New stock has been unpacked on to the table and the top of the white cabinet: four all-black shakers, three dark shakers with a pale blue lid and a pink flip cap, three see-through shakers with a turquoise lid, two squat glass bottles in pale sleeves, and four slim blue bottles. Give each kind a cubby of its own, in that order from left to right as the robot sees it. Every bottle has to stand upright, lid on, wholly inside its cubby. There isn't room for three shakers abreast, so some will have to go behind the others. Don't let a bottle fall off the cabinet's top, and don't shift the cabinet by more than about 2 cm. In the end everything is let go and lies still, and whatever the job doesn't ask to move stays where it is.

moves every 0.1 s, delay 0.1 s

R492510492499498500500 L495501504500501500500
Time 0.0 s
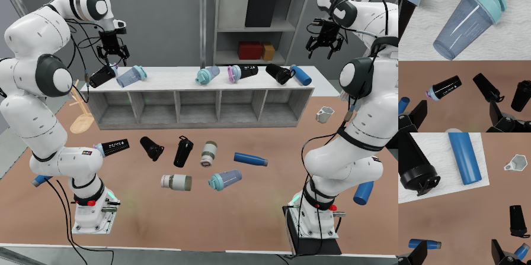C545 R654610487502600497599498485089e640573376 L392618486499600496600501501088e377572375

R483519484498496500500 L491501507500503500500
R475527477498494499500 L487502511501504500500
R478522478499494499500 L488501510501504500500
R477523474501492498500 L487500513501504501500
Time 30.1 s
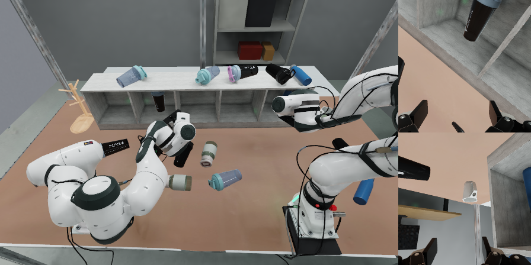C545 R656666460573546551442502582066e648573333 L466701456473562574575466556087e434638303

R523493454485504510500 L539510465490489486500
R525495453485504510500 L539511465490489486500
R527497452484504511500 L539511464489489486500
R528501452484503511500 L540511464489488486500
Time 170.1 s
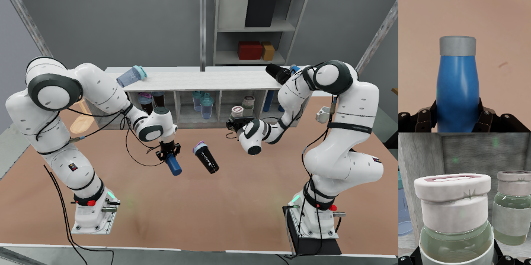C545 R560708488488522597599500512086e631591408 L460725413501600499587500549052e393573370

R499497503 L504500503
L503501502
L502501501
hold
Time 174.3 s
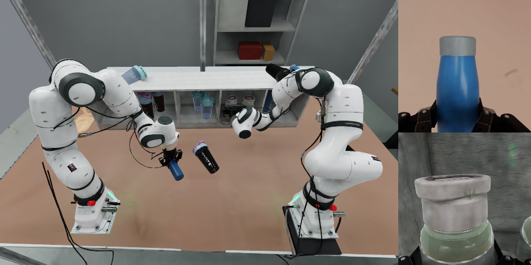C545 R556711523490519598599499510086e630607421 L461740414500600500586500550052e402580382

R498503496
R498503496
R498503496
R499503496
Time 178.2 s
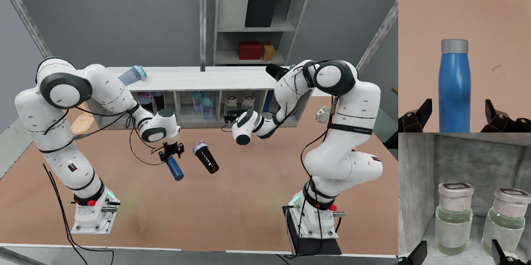C545 R559699492507530595599483498089e626586401 L463728415500600501586500551077e396575375

R513456487492506488500 L496478495498498501500
R514457492492505490500 L503484495498498501500
R516458495491505491500 L509487496497497501500
R515459497491505493500 L513490496497497501500
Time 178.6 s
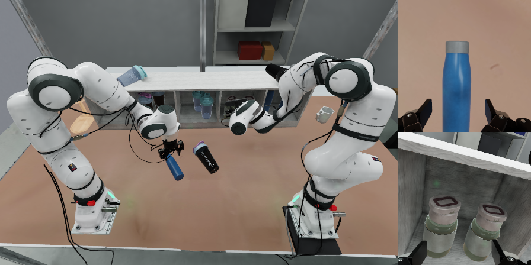C545 R563685489519536591595471491089e625578386 L463722415498600502586501552077e393573371

R514455500492505494500 L517491497497496501500
R514453502492505495500 L519494496496496501500
R513454503492505496500 L520496496496497501500
R514454505492504497500 L522500496496497500500
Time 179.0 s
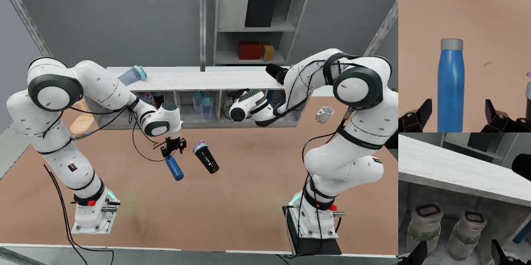C545 R569674489529542586593465486089e624573372 L467719416498600501585501553077e393574370

R516454507491504498500 L524502496496497500500
R518455509491504498500 L524504495495497500500
R520455512491503499500 L524504496495498500500
R521457513491503500500 L524504497495498500500
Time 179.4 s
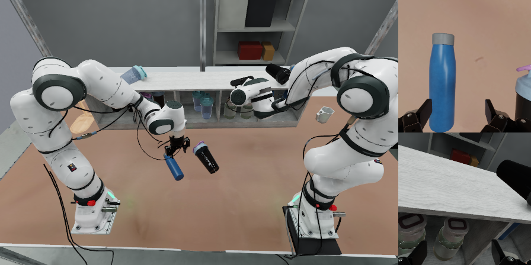C545 R576661491536549579591461483089e623572362 L473718416498600501585501553077e395574372

R522459514491502501500 L524503497495498500500
R523461516491502501500 L524503497496498500500
R523462517491501502500 L524503496496498500500
R523463517490501502500 L523503496496498500500
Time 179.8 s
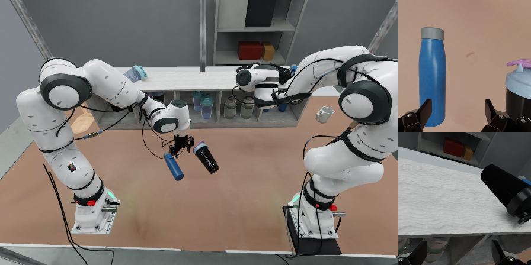C545 R585650495540556573590460481089e623571356 L478718417499600500585501553077e398576375

R515473513492499502500 L518503496496498500500
R515475515492499502500 L517503497496498500500
R518477516491499503500 L518503498496498500500
R523474519489499503500 L520502498496499500500
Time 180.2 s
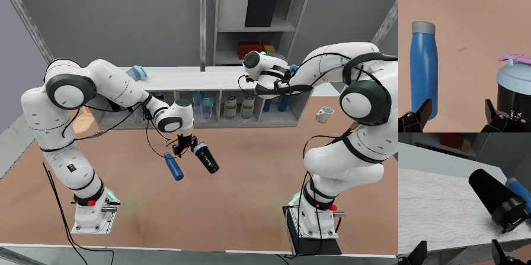C545 R593641499541562567590460482089e624571355 L483718417499600499585501553077e401577377

R518478516491499502500 L518503497496499500500
R519480518490499503500 L519503497496499500500
R519483520488498503500 L519503498496499500500
R523483525486498504500 L521503498496499500500
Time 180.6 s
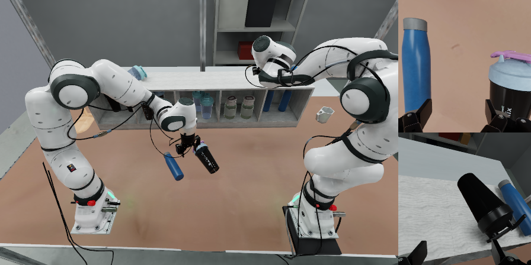C545 R601634504540568562591462483089e626571356 L487717418500600498585501553077e403578378

R516488524489497504500 L517503498496499500500
R516492529488496505500 L518503498496499500500
R517495532486495506500 L519502498496499499500
R522493536484494507500 L521502498496499499500
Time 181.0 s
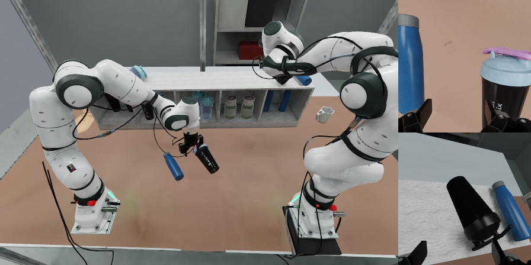C545 R610628508537575555592463487089e628571360 L492717419501600497585501553077e405580380

R515495531487495506500 L518502497496499500500
R516496535486493507500 L520502498496499500500
R516499538484491509500 L522501498495499499500
R514499536484490509500 L522501499495499499500
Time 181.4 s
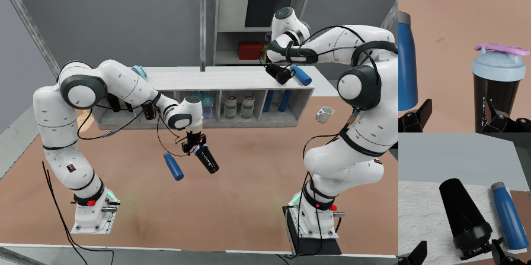C545 R617626515531583546594467495089e631572369 L496716420502600497585500552077e406581382

R515501539484489510500 L524501499495500499500
R512504539484488511500 L525501499495500498500
R507506534486489510500 L523501498495500498500
R504507531486488511500 L523501497494500498500
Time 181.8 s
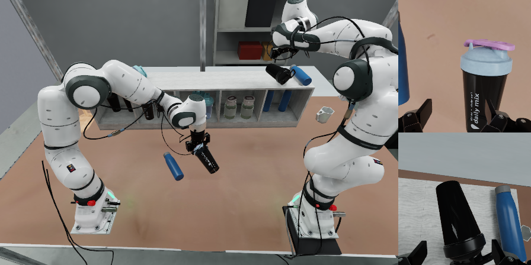C545 R624625522521591535597475507089e635575381 L501715421503600496586500552077e409583384

R501509527487488511500 L522500497494500498500
R500508524488488511500 L522500497494501498500
R499507521491490509500 L519500496494501499500
R497507518492490509500 L517501495494501499500
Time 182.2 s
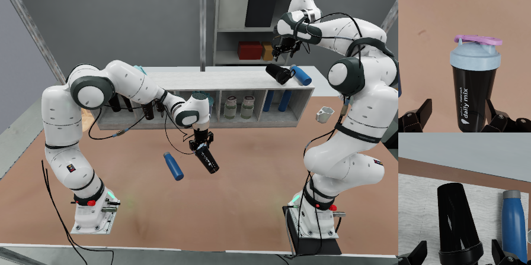C545 R626627527511596526597484517089e638580392 L506714422504600495586499552077e411585385

R496508515492490509500 L516502495493501498500
R495508512492490509500 L516502495493501497500
R495509512492490509500 L515502495493502497500
R495510512493490510500 L515502495493502497500
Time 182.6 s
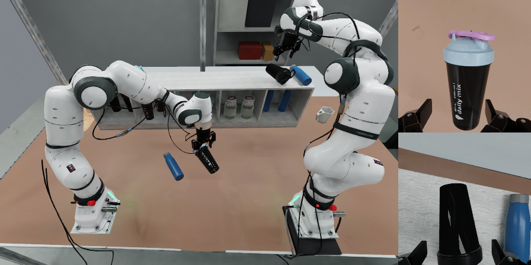C545 R627628529505598519596491525089e640584399 L510714422506600493585499552077e412586387

R494508512495492508500 L512502495494502498500
R495506511497494507500 L509502495494502498500
R495504509498496505500 L507502495494502499500
R495503506498496505500 L505502495494501499500
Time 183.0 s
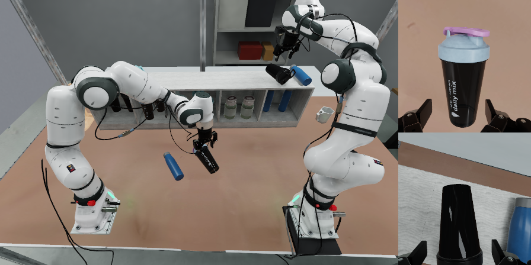C545 R627630531500599515596496529089e641588405 L512714422507599492586499551077e413587387

R495503505498497504500 L505502495495501499500
R495504505499497504500 L505502495495501499500
R496504506499497503500 L504502497496501499500
R498504504499498502500 L503501499497501499500
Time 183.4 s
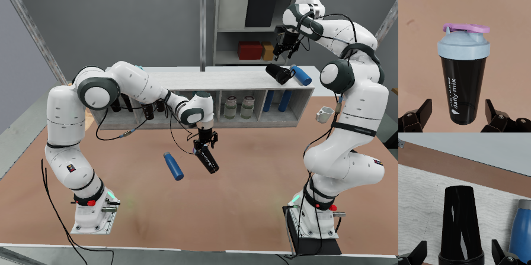C545 R626630531497599514595498531089e642589406 L513714421507599489586500551077e413588388

R499502502
hold
hold
R500498498
